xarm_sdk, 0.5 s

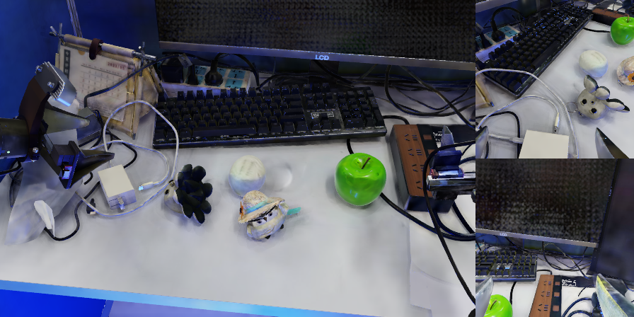R 249 -297 215, 99 7 9, 6 -99 11, 88. L 297 219 129, 60 -68 -42, -76 -64 -4, 88. Camera -223 -42 565, 75 7 -66, 9 -100 0
right.set_servo_cartesian([249.3, -297.5, 214.8, 48.8, -81.9, 134.7])
right.set_gripper_position(850)
left.set_servo_cartesian([297.5, 218.9, 128.9, -174.8, -64.9, -54.5])
left.set_gripper_position(850)

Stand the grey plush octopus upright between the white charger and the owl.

left.set_servo_cartesian([300.0, 183.6, 86.1, -181.2, -56.4, -91.1])
